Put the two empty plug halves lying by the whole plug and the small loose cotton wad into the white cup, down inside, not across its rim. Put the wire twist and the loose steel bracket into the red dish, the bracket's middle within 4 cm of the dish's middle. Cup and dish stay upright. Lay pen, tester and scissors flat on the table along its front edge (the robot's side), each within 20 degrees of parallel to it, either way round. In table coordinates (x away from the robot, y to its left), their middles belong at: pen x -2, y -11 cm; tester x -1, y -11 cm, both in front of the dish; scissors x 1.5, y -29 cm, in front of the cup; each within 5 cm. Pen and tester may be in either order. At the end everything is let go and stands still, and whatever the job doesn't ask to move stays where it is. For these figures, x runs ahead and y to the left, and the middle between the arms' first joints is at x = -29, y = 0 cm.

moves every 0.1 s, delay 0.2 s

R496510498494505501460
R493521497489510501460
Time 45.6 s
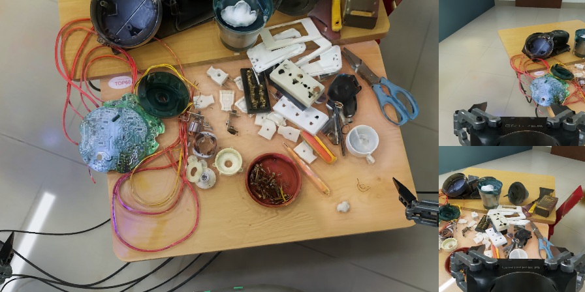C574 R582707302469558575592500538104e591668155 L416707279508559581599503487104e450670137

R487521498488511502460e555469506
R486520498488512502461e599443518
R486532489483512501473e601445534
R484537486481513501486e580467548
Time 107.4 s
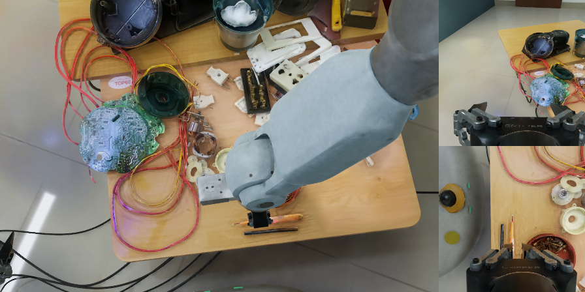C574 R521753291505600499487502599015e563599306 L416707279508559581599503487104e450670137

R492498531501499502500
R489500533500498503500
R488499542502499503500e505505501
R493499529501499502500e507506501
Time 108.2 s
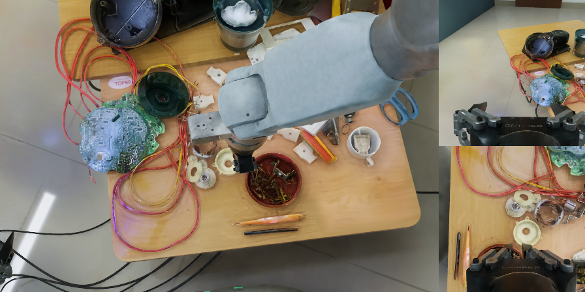C574 R512753314497600498482502598015e564600306 L416707279508559581599503487104e450670137

R493500528500499502500e509514502
R488500530499498503500
R488499540501499504500
R492500528e504514502
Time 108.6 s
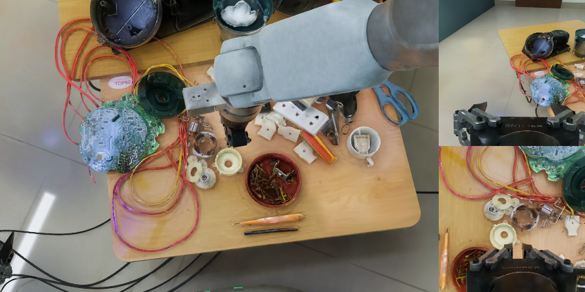C574 R509753325494600497479502598015e564604307 L416707279508559581599503487104e450670137

R493501528500499502500e506518502
R489501528499499503500
R490500532501499503500
R493500526
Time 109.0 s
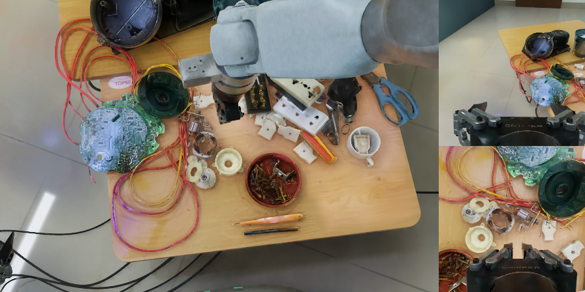C574 R505753337490599496477502597015e564610308 L416707279508559581599503487104e450670137

R496500518e505517500
R497503514500499502500e510520500
R495506510499500503500
R498506510
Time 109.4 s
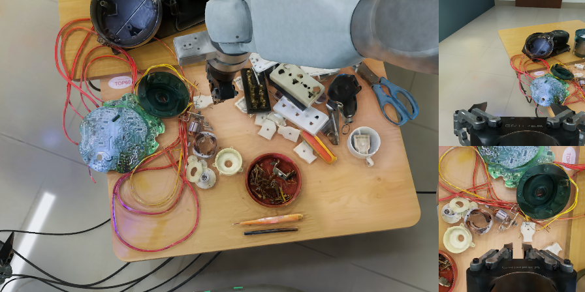C574 R502753346488599497475500597015e563615308 L416707279508559581599503487104e450670137

R497504508500499501500
R498504506e506514499
R499504506500499501500e508515499
R498504505
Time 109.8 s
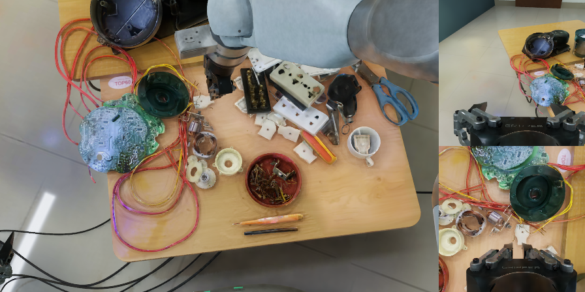C574 R501755349486599496474500596015e563620308 L416707279508559581599503487104e450670137

R499503507500500502500
R499502505
R500501503
Re503505499
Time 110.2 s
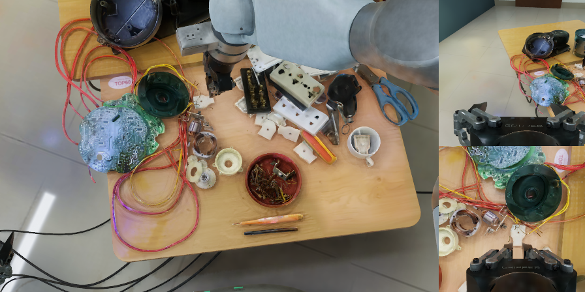C574 R500757350484599495473500596015e565624308 L416707279508559581599503487104e450670137

Re503504499
hold
hold
hold
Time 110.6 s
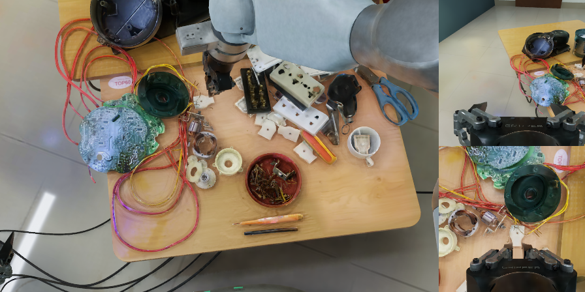C574 R500757351484599495473500596015e565625308 L416707279508559581599503487104e450670137

hold
hold
hold
hold
R502508500500501500510
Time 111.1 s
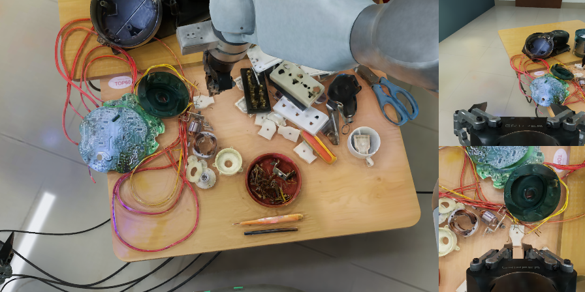C574 R500757351484599495473500596015e565625307 L416707279508559581599503487104e450670137

R504514499500501500510
R503514498500501500507
R501511499
R499510500e503515498
R498510499e503516497
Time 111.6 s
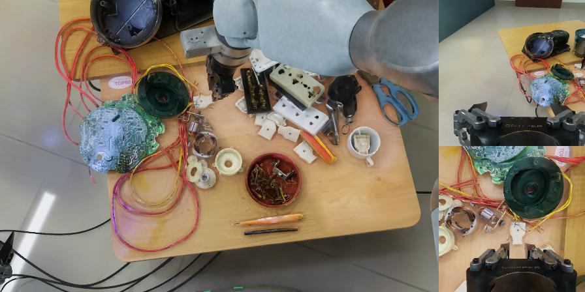C574 R501761351484599496475500597025e565628307 L416707279508559581599503487104e450670137

R497508497
R498506499
R498507499
R498507498
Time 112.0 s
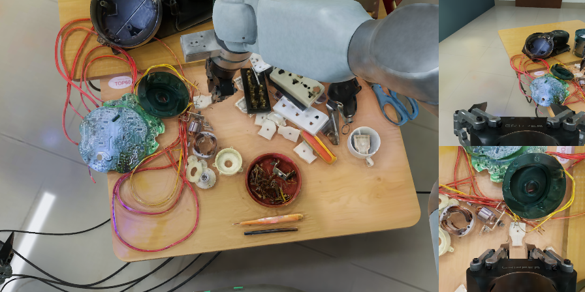C574 R501764351484599496475500597025e566633306 L416707279508559581599503487104e450670137

R498506498e502511497
R498504499e503510498
R499502498
hold
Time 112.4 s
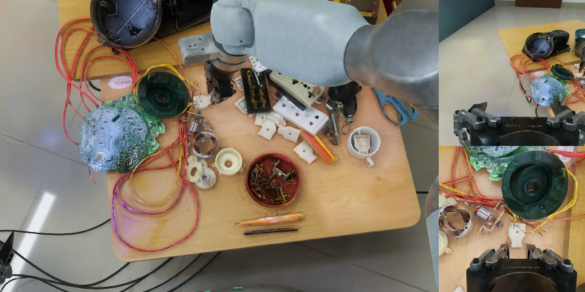C574 R500766351484599496474500597025e566635306 L416707279508559581599503487104e450670137

hold
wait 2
R500501499500500500484
R500501499500500500484
R500501499500500500488
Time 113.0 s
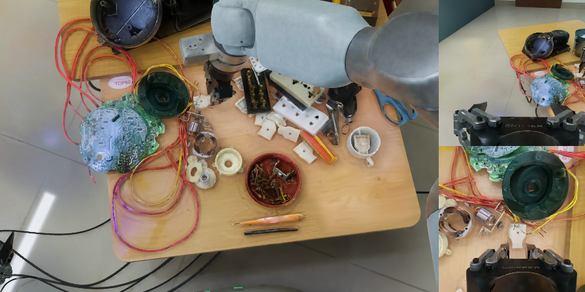C574 R500766351484599496474500597023e566636306 L416707279508559581599503487104e450670137

R500501499500500500488
R500501500500500500488
R505500501
R510499502
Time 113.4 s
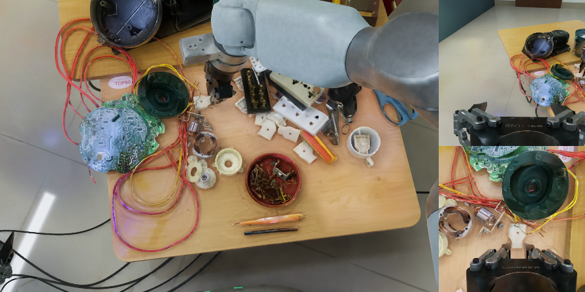C574 R500767351484599496475500597021e566636306 L416707279508559581599503487104e450670137

R514499503
R514499504
R509486503
R504474502e517488501
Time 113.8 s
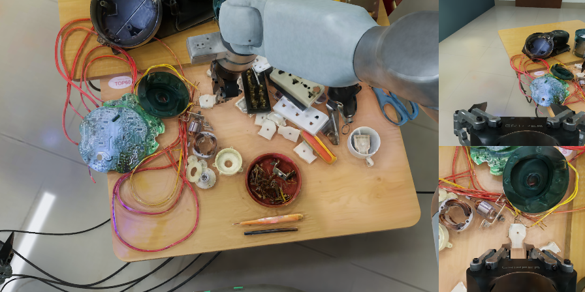C574 R503766351483598496475500597021e569635306 L416707279508559581599503487104e450670137

R501457502500505499490e523480500
R500449498499511499490
R509458494500510499490
R520473490500509499490
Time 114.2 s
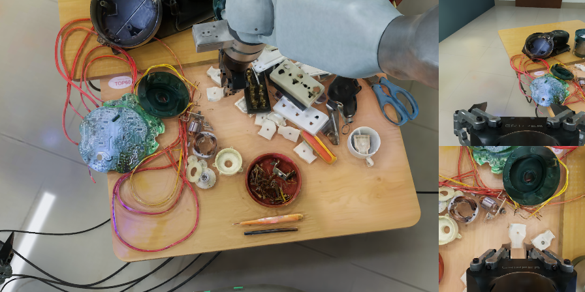C574 R507755352486599496481501598021e576630306 L416707279508559581599503487104e450670137

R523483487499508499490
R523489488500507499490
R527494487500508499490e524486492
R530498486500508499490e523485492
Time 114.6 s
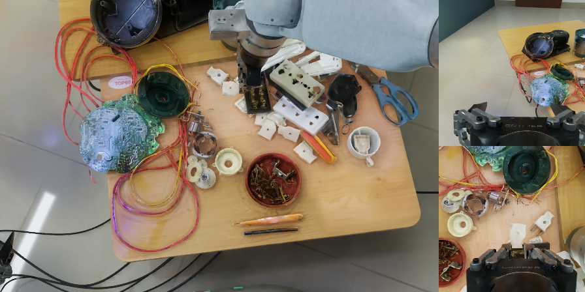C574 R516745348488599498495502600021e588622304 L416707279508559581599503487104e450670137

R531498487500507498490
R531498485499508498490
R530498487500508498490
R530498487500508499490e515480492
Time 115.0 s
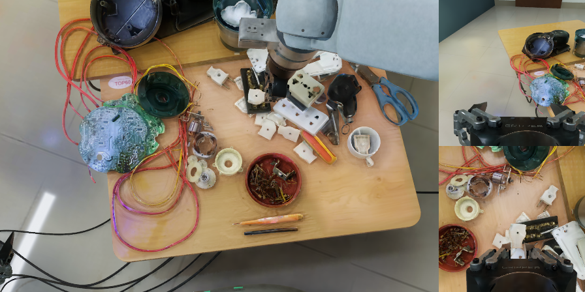C574 R529745343490599499508502600021e599618300 L416707279508559581599503487104e450670137

R531497486500509498490
R533497488500508497490
R531498487499508498490
R532499488500509498490
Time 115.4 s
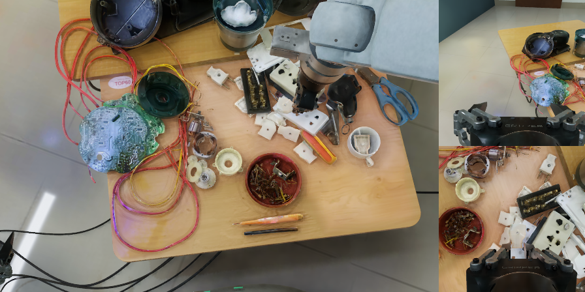C574 R542745337492600500521502598021e607612296 L416707279508559581599503487104e450670137

R532498488500508498490
R531498486500508499490
R532498488500509499490
R531499487499508498490e511486489
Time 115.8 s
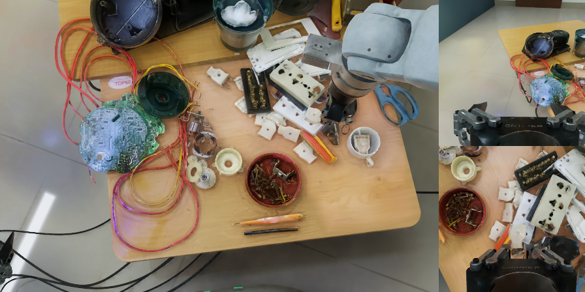C574 R555745332495600500533502594021e613607291 L416707279508559581599503487104e450670137

R530500488500508498490e509487490
R527501490500507498490
R524503490500507499490
R518501494500506499490
